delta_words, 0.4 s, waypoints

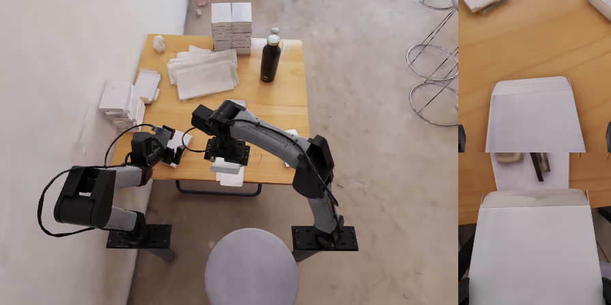R -15 798 390, 1 100 -1, 98 -1 -18, 86. L -229 893 516, 34 54 77, 90 4 -43, 98. Camera 956, -1 88 47, 100 1 0

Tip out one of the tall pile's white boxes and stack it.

R right 1 down 12 away 35 tipaway 8 ccw 1 tipright 1 close 2 L left 4 up 1 away 6 ccw 3 open 1
